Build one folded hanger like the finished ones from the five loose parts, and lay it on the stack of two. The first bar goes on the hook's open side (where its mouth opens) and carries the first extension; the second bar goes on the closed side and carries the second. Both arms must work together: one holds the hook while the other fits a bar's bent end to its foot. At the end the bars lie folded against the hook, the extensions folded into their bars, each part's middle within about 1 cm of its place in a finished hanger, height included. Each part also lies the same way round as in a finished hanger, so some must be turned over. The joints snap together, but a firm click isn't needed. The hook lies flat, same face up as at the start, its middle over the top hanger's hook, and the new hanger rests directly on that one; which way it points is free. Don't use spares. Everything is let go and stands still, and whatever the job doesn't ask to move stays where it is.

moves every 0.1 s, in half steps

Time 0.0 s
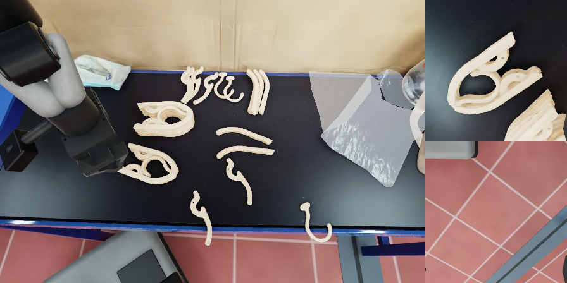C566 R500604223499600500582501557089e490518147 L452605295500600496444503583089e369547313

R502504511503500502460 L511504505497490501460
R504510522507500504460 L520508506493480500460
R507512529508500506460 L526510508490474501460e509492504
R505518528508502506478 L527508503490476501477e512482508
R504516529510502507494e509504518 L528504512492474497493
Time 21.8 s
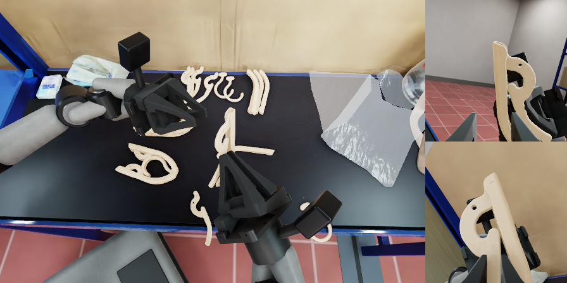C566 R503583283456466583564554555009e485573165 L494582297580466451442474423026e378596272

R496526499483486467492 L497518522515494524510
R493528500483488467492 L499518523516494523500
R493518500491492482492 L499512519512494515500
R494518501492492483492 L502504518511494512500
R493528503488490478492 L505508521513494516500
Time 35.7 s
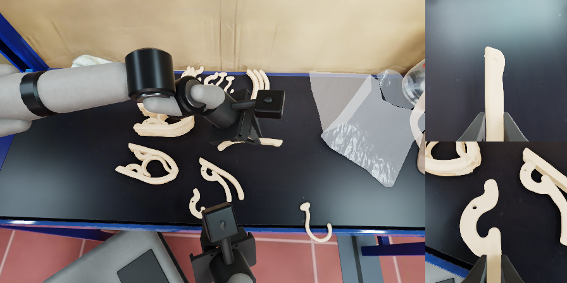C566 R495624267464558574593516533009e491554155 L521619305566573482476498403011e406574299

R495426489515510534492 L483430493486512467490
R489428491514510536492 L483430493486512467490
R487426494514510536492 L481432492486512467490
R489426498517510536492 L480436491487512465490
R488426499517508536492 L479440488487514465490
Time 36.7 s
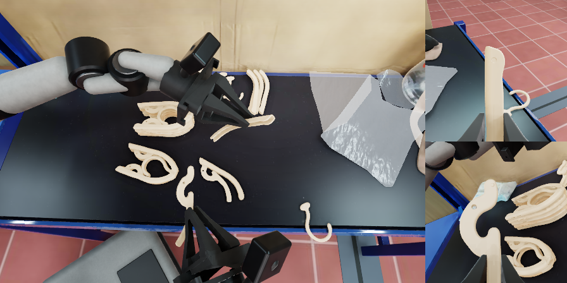C566 R491592267459510591573564526009e489547146 L513588298586516452451499413011e385582295

R491440511518510534492 L482456491485512466490
R492448512517510536492 L485462490485510466490
R496448514517510536492 L485464490486510464490
R496452517517510536492 L487466491486512464490
R497454519517510536492 L488470492486512464490
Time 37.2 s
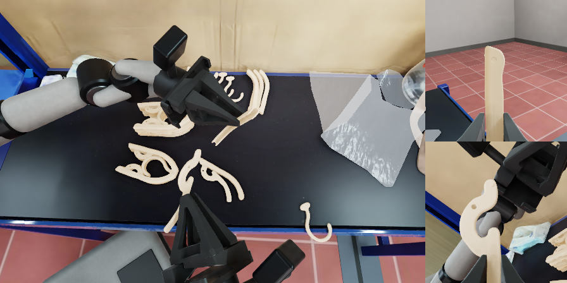C566 R491582270470487595553580528009e487550145 L509580295580484441442506419011e386588288

R497462519516508530492 L491476496487508469490
R499470516513506523492 L494482498490506476490
R500474514513504521492 L494486498490506479490
R499476512510504517492 L496486499492506483490
R502480511509504516492 L498486499494504484490
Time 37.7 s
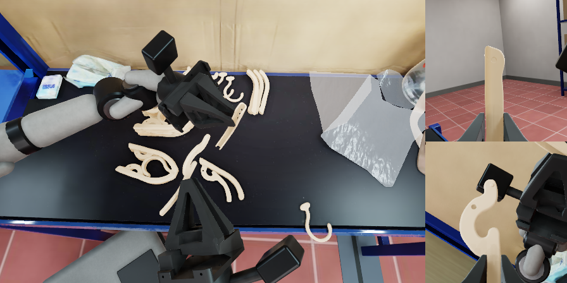C566 R492577273479474594539586532009e486554146 L507578294571466439438510422011e391591283

R505486511507504514492 L499488497494504484490
R504486512508502513492 L501488498494504484490
R505488511507504512492 L500486500496504485490
R504490508507504512492 L499486502494504487490
R504490508507504512492 L500486500494504487490
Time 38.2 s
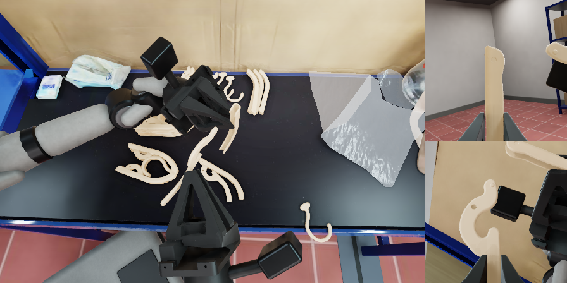C566 R493575275486468593530588535009e486558148 L507578293565456438436514424011e396593280

R503492507504502508492 L502488501497502491490
R504492505 L501488503
R506492506 L499488504
R506492509 L499490504
R508490510 L499490504
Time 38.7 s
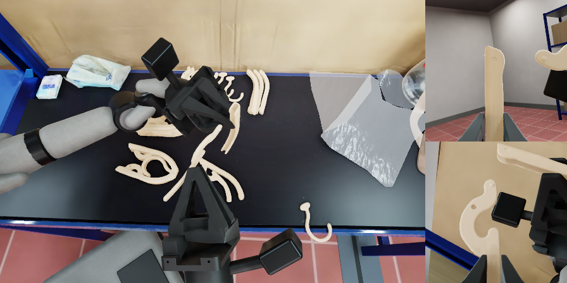C566 R494576276488466593528589536009e485559149 L507577293563454438436514425011e397593280

R508488510 L501492503
R508488510 L499496502
R508490510
R509490508
R506492506
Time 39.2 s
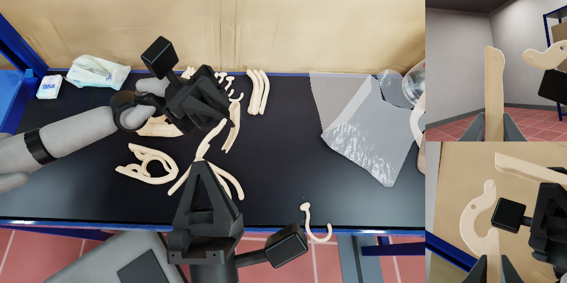C566 R495575278488465593528588537009e486560150 L507576293563454438436515425011e398593280

R504494505
R502494504
R502494504
R502494504
R502494501
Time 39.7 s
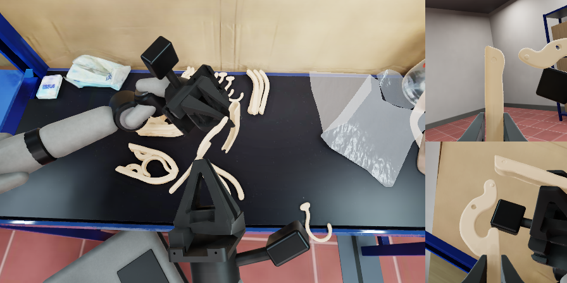C566 R496574278488465593529589537009e486560150 L507576293563454438436515425011e398593280

R500496500
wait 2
R502500504
R504504508
R503502509
R506502509
R506500509
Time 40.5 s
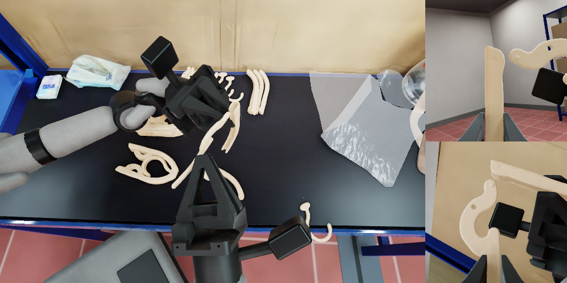C566 R496574280487465593528589537009e486561152 L507576293563454438436515425011e398593280

R506500506
R506500506
R506500506
R507500504
R503500502
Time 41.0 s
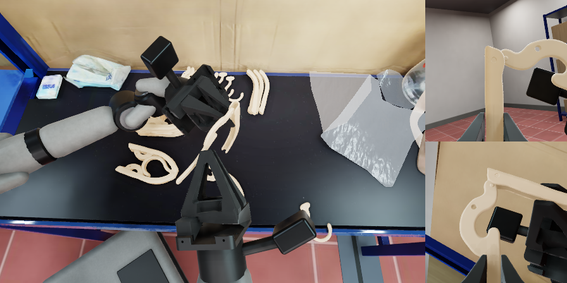C566 R498574281487466593529589537009e487561153 L507576293563453438436515425011e398593280

hold
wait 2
R503500502
R507500504
R509500508
R512498508
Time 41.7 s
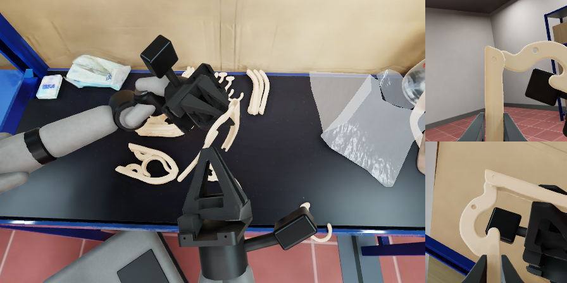C566 R498574282487466593528589537009e487562154 L507576294563453438437515424011e397593280

R511498505
R511498505 L501500496
R514498507 L501500496
R513496506 L500500493
R514494507 L500498493
